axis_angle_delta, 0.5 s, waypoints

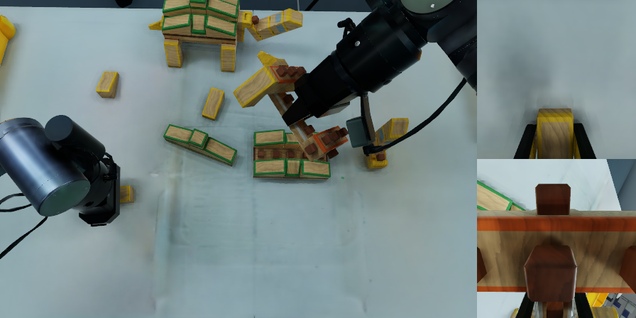R 371 -100 163, -29 59 -75, -44 62 65, 31. L 252 254 17, 0 0 -100, 99 12 0, 34. Camera 154 0 623, 29 0 -96, 2 -100 1

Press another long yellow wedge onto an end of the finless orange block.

right position: 0.0 0.0 0.0; rotation: -0.72 -0.69 -0.05 0.1; gripper: 0.0
left position: 0.0 -0.1 0.0; rotation: 0.11 0.99 -0.01 0.5; gripper: 0.0
